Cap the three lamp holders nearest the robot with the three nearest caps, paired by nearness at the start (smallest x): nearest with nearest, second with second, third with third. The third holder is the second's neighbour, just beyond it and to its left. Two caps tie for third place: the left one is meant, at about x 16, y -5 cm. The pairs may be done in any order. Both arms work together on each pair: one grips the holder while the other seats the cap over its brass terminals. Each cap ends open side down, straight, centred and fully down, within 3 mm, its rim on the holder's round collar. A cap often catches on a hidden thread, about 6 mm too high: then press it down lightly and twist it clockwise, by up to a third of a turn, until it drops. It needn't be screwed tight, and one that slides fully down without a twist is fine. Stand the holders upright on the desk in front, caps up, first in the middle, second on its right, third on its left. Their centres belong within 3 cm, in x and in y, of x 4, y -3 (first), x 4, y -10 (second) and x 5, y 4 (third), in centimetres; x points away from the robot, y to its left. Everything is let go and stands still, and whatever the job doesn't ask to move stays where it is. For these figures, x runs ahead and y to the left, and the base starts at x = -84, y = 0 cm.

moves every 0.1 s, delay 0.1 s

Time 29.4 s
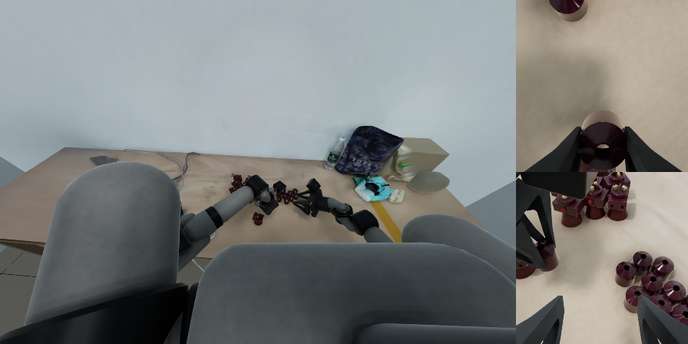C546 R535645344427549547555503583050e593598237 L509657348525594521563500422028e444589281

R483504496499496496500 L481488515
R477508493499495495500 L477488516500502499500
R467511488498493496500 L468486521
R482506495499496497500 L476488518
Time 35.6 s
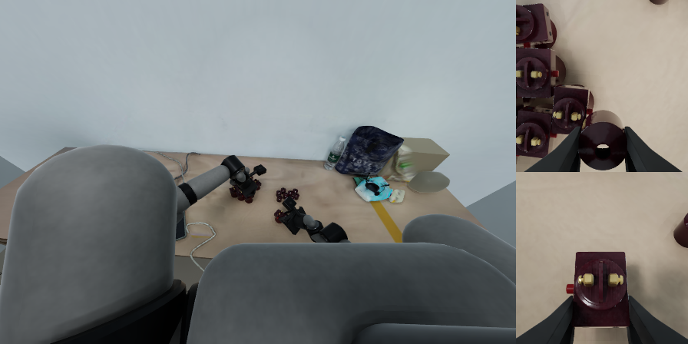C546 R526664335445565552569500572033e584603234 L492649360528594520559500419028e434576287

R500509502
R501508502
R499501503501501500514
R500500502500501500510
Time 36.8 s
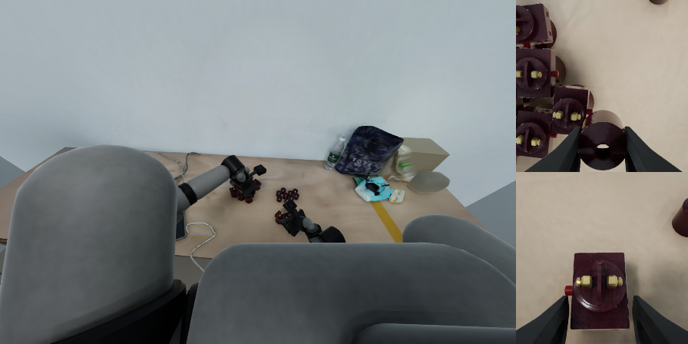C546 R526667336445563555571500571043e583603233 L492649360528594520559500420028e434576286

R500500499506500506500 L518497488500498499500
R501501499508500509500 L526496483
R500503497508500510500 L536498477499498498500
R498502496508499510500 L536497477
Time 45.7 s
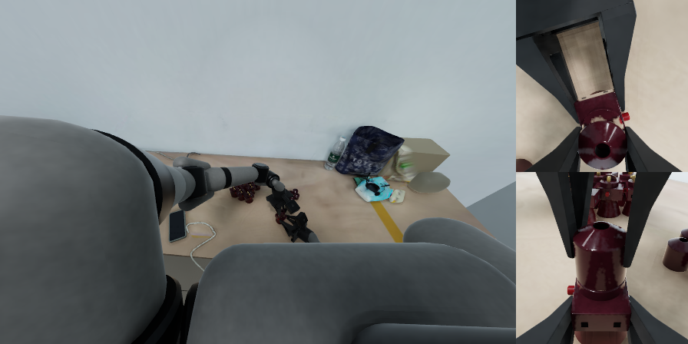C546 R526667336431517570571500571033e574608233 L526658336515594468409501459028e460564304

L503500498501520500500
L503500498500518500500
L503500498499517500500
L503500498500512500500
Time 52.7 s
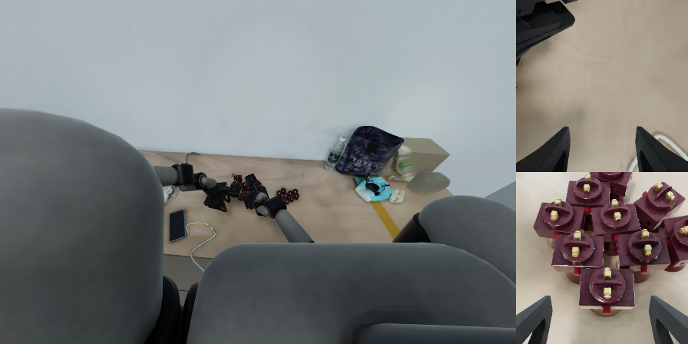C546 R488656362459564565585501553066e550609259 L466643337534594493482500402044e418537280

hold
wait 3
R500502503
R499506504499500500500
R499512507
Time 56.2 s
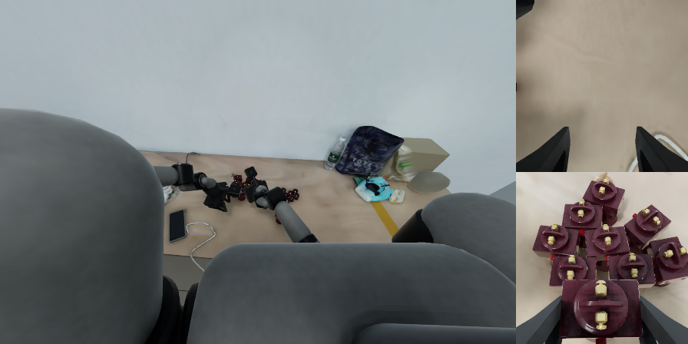C546 R488646365459564564585501553047e551608262 L466643337534594494482500402044e418537280

R516482492
R520494488500497499500 L502500501500499500495
R527499482499496500500 L504500501500498500495
R534498482499497499500 L506501502500498500500
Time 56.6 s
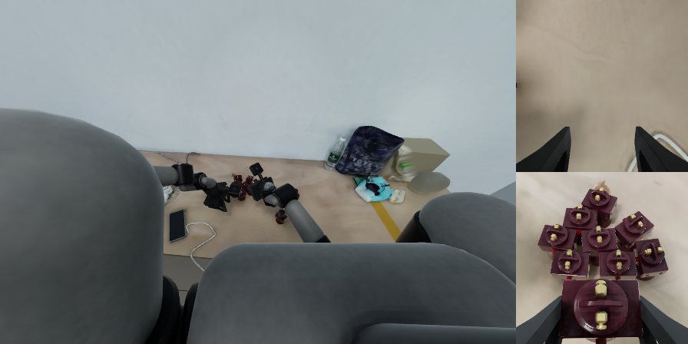C546 R497640361456563564582500557047e559608258 L466643337534594494484499401039e418538280

R533503480498497499500 L512501503500496500500
R531502479499497500500 L517503504500493500500
R533503479500497500500 L522503505500493499500
R531503479499496500500 L524504506500491499500
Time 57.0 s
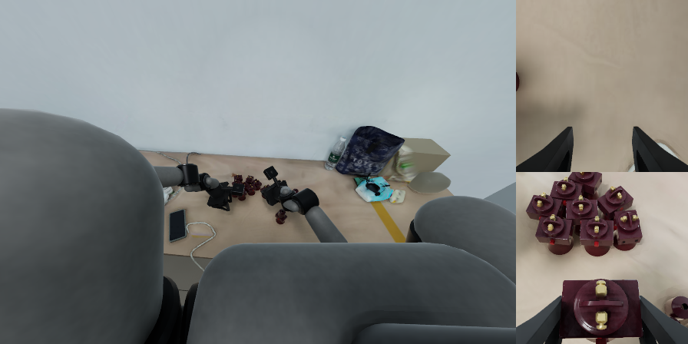C546 R511640354454564562580500559047e571607251 L470645338533594497493499400039e419540282

R531502479499496500500 L526504507501489499500
R531501480500496500500 L529504506500489499500
R531502478500496500500 L530505506500489499500
R530503477499496500500 L529505507500489499500
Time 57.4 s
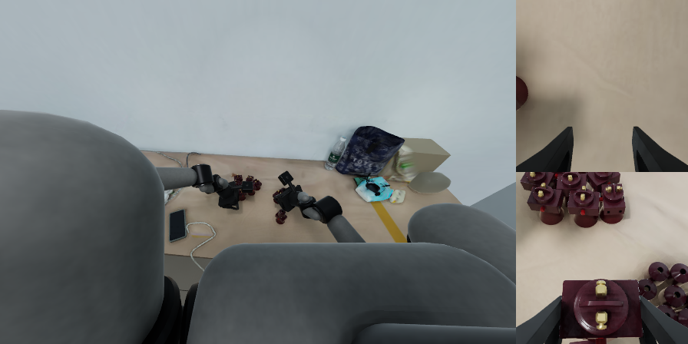C546 R524640347452564560578500563047e582604242 L479647342533594503511500401039e422545285

R529502478499496500500 L530505506500489499500
R528506478499496500500 L531506507500488499500
R528510478499496501500e526481479 L533506507500487499500
R522511480499497501500e523482484 L529505505500489499500
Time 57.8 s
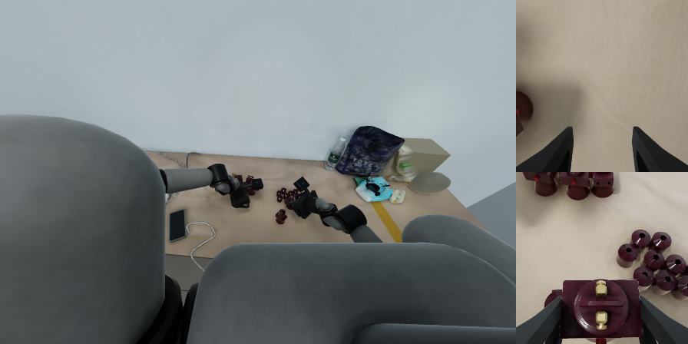C546 R537642340449564558575501566047e590600233 L489649345532594510529500404039e426552289

R516521486499497499500 L529506505500488499500
R511531489499497500500 L530507508500486499500
R509529491 L529506505499490499500
R505530493 L528508504499489499500
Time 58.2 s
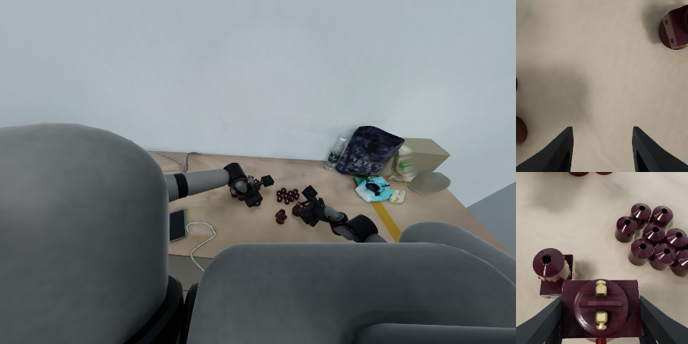C546 R543651336447564555573501568047e594596230 L501650348531594515544500410039e433562292

R500532498500498500500 L528508508500486500500
R500529498e499501508 L525507506499488500500
R501519502 L532508503499488499500
R500513505 L533508508500484499500
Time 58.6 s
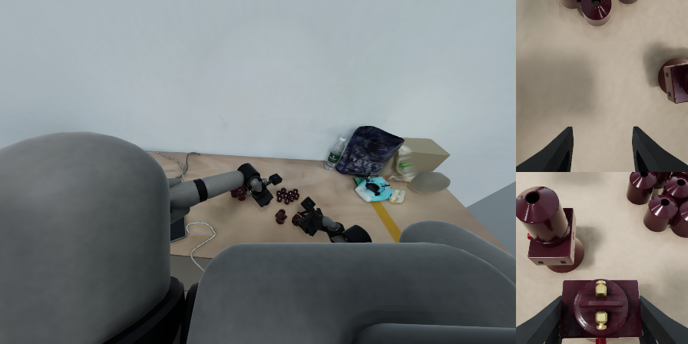C546 R542663334445565553571503571047e593597231 L509653352526594522561501420039e441573293

R501509504 L527506503499490499500
R501507502 L531507501498490498500e532531493
R500504503 L530507508500485500500e542537489
R499502503 L526508503500489499500
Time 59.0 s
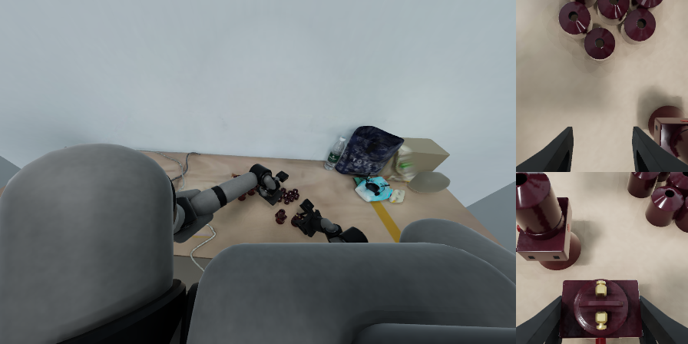C546 R542667335445564553571502570047e593598232 L518655357521594528576502435039e453584291

R501501502 L531508496498492498500
L522506505499490500500
L524506504499489499500
L524504497499495498500
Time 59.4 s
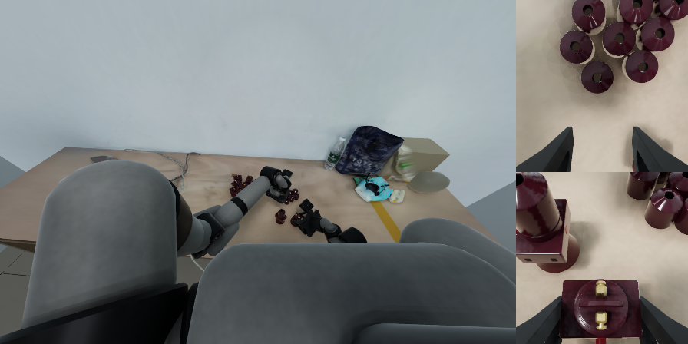C546 R542667335445564554571502570047e592598232 L527658358518594529584501445039e467594287

L516503500499495499500
L510502504500494501500e525506492
L512502502500495500500
L516501498499497498500
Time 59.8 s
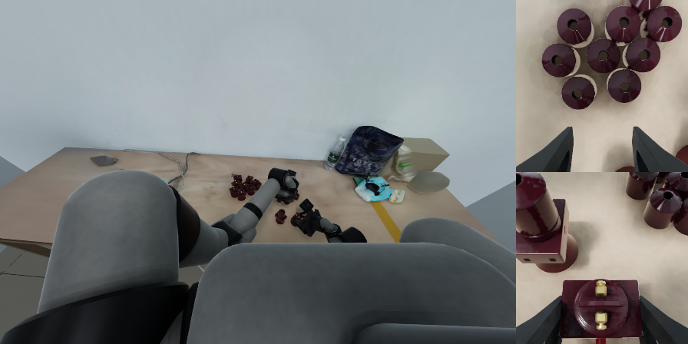C546 R542667335445564554571502570047e592598232 L532658359516594530587501451039e477597283

L510502501500496499500
L506501502500497500500e518502494
L508501501500497500500
L511501500499497499500
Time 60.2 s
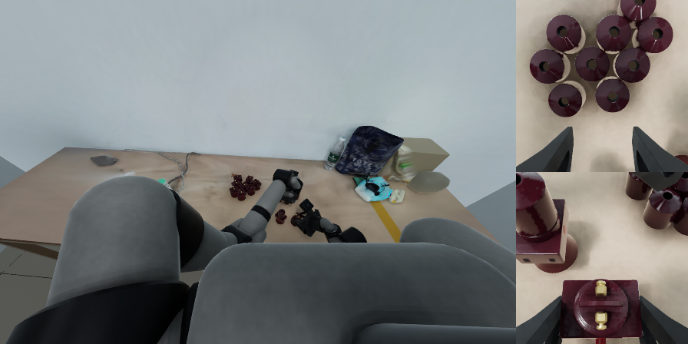C546 R542667335445564554571501570047e592598232 L534659359515594531590501456039e483598282

L509500501
L504499502
L501499502e507501496
Le507501496
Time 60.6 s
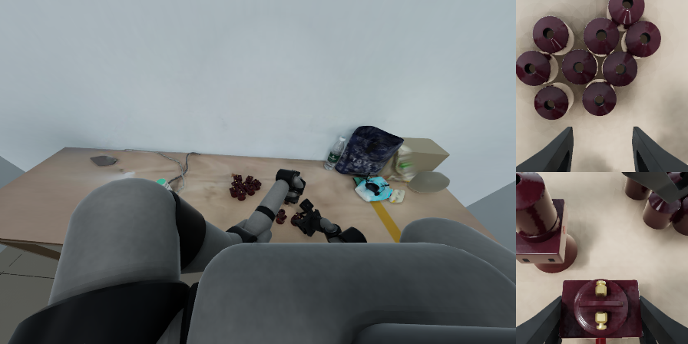C546 R542667335445564554571501570047e592598232 L535660359513594531590502457039e486598281

L504500498
L504497500
L502498502
L501498501
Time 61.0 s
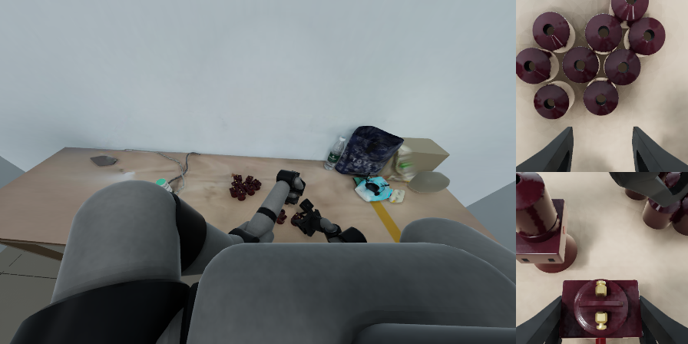C546 R542667335445564554571501570047e592598232 L536661359514594530590500457039e487598280

hold
hold
hold
hold
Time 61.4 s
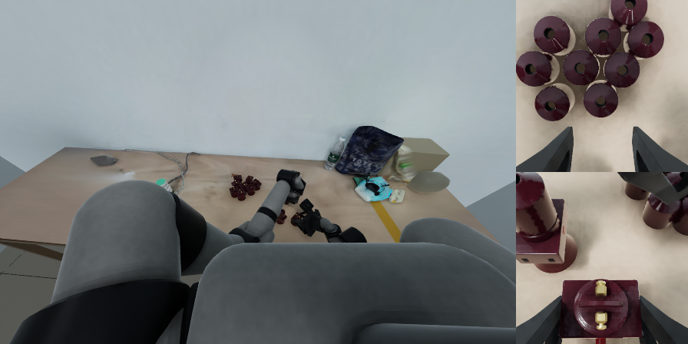C546 R542667335445564554571501570047e592598232 L536660359514594530590500457039e488598280

R500499500500499500514 L501504502
R500499500500499500510 L501509504
R499499500500500500506 L501514505
R498497500 L500514507e510496502
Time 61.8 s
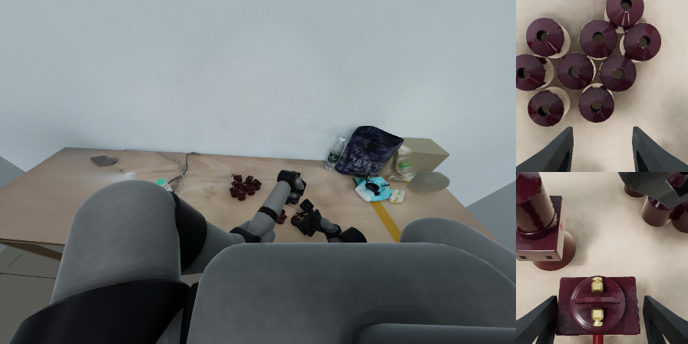C546 R543667335446564554571501570057e592598232 L536663360515594530590500457039e489597281

R498497500502499502500 L501512508e513496500
R499499499503499503500 L505511504
R499499499506500507500 L505513500
R500502497508500509500 L501514502
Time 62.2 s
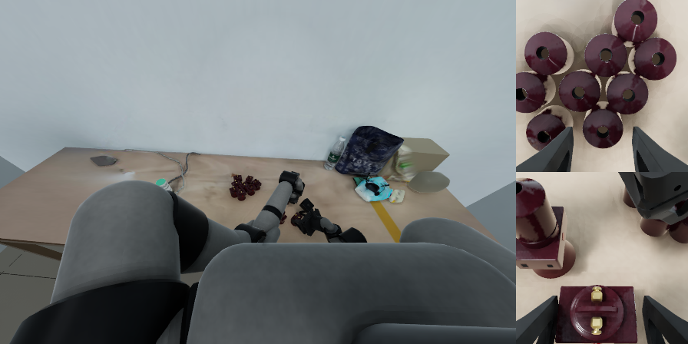C546 R543666337442557559571498571056e591599231 L537669362515594530590500457039e492595283

R499503495509500512500 L501511504
R498501496510500514500 L502506506e508495503
R500501497511500514500 L502502505e508498499
R499500498512500514500 L503501501
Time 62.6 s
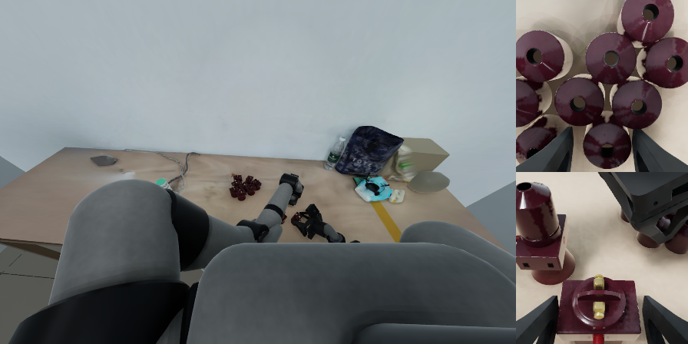C546 R543666336435539565570499571056e587601230 L537670365514594532590501457039e494594284

R500499499511500512500 L502503496
R500498500510500511500 L499503497
R501495503508500508500 L499503498
R501496503505500506500 L499503497
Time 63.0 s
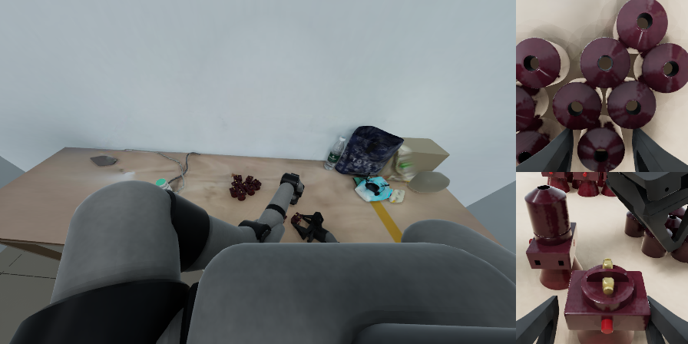C546 R543668334430521568570500571056e582604231 L538671364514594531590500457039e495594284

R500496503503500503500 L499502498500499500483
R501497503 L500501499500500500483
R501497501 L500500500500500500491
R501497501 L499498501501500500494
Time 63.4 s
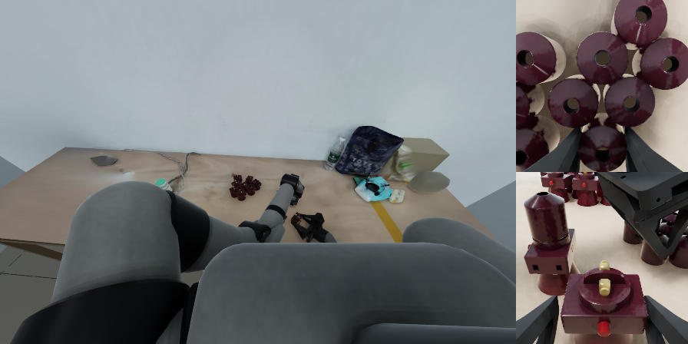C546 R542667335430518569570501571056e580605232 L538671364515594531590500457028e495594284

R501497501 L499499501500500500494
L500500500500500500494
L501498501500500500504
hold
L499495499
L497492497
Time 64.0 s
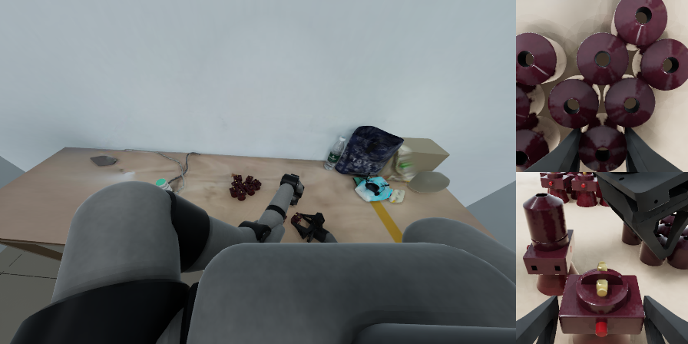C546 R543667335430517569570500571056e580605232 L538671364515594531590500457028e495595283

R500500500500500500484 L498482496
R500500500500500500484 L499477493
R500499500500500500492 L501476490500502500500e499509485
R500500500499500500494 L501478488500504500500e498508486
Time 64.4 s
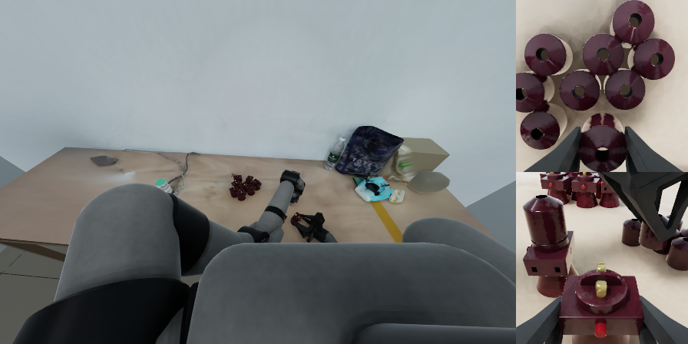C546 R542667335430517569570500571047e580605232 L537662363515594531590500457028e493597280

R500500500499500500494 L506481477499508500500
R500500499500500500494 L507482471499511501500
R500500499500500500504 L506487474499509500500
L505488474499510500500
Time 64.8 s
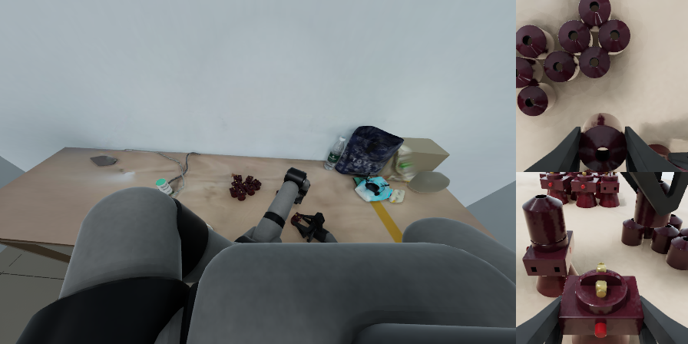C546 R542667335430517569570500571047e580605232 L540654354518594530584501446028e489601275

L507486470499512500500
L508485469499512500500
L504486478500509500500
L505489482500508500500
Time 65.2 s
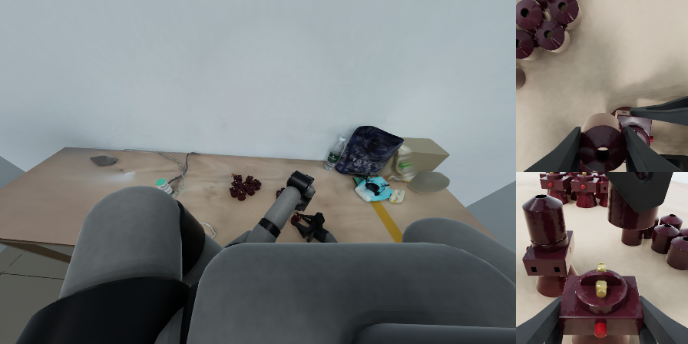C546 R542667335430517569570500571047e580605232 L543649343523594526575500434028e483603272

L504492484500507500500
L503493487500506500500
L500495494501503501500
L499498496501503501500
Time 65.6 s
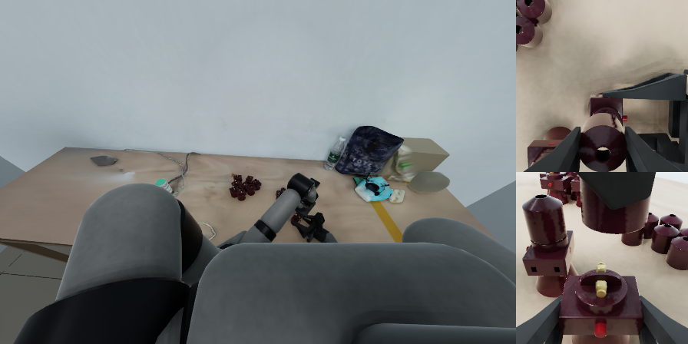C546 R542667335430517569570500571047e580605232 L545648337525594523570498429028e479603272

L501499494501503501500
L502500493501503501500
L502499495
L501501498
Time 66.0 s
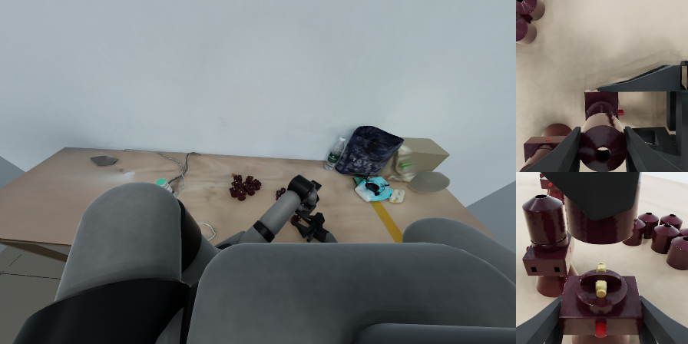C546 R542667335430517569570500571047e580605232 L545648335525594523568500427028e478603272

L501504499
L501506499
L500504499
L499503498
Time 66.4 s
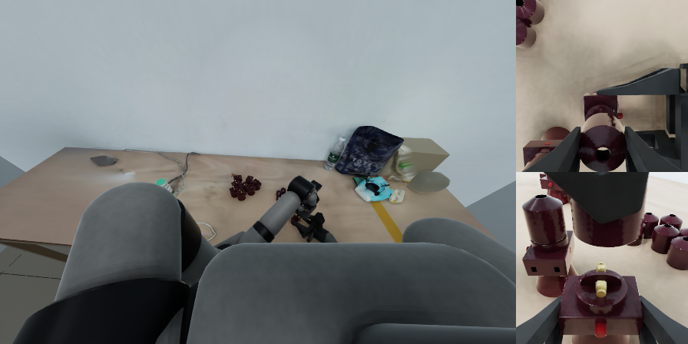C546 R542667335430517569570500571047e580605232 L545649336525594524568500426028e478603272

L500501498
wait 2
L499503499
L499505499
L498507499
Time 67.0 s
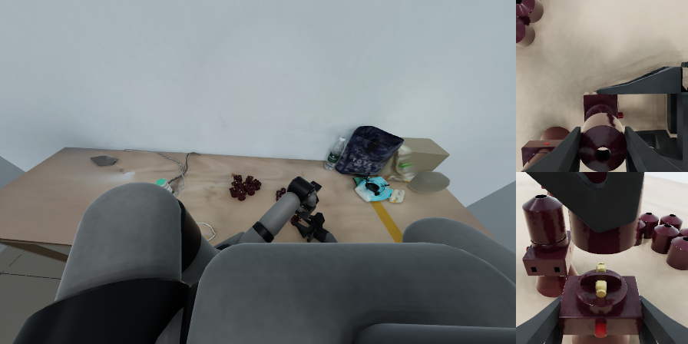C546 R542667335430517569570500571047e580605232 L545650335525594524568500426028e477603272

L498506499
L499506499
L500505499
L499505500
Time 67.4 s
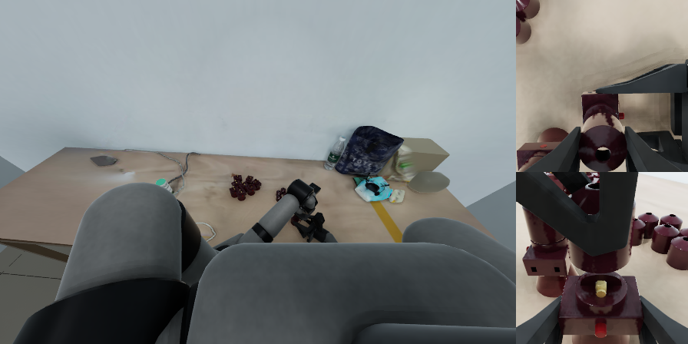C546 R542667335430517569570500571047e580605232 L545652335525594524567500426028e477603271

L499504500
L499505500
L499505500e496498503
L499506500e496498503
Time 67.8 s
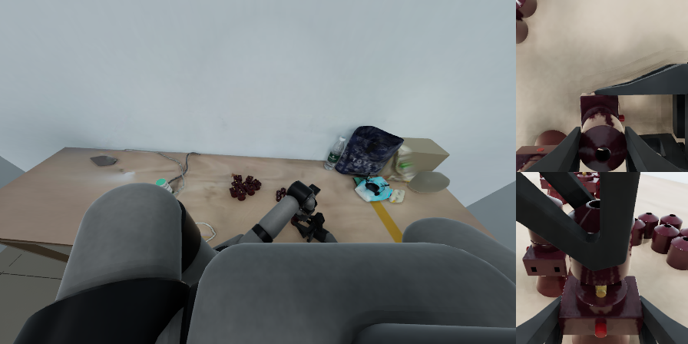C546 R542667335430517569570500571047e580605232 L545654335525594524568501427028e477603271

L500507498
L500505499
L499506499
L499506500
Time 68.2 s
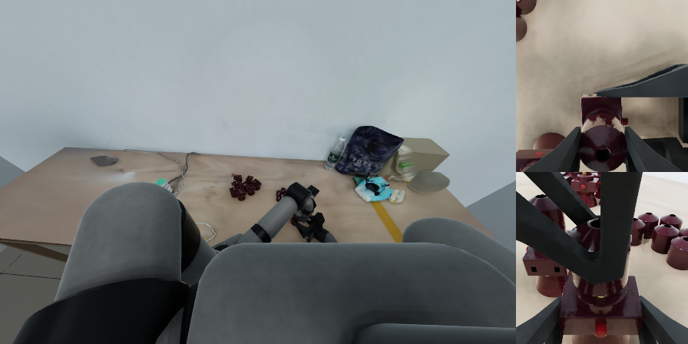C546 R542667335430517569570500571047e580605232 L545656335525594524568501426028e476603272

L500507499
L500500500
L500500500500500500500
hold
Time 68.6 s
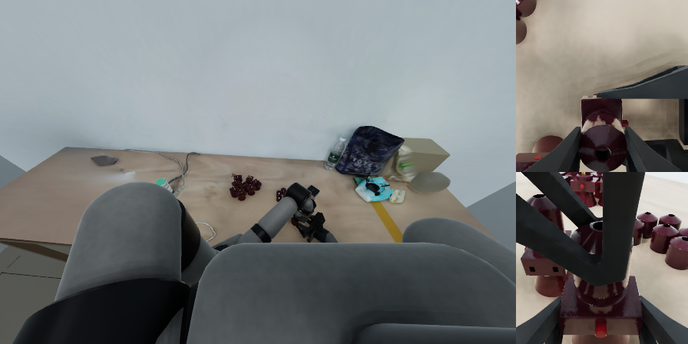C546 R543667335430517569570500571047e580605232 L545656336526593525568501426028e475603273

hold
L500501499500502500500
L499500499500504500500
L498501499500510500500
L498500499500515501500
L498500499499518501500
L498501500499519501500
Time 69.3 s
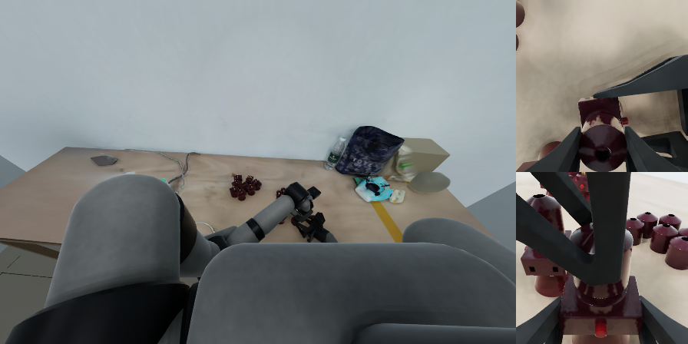C546 R543667335430517569570500571047e580605232 L545656335530593520553501415028e469598279

L498501500499519500500
L498500500500519500500
L498499500500519500500
L498499500500520501500
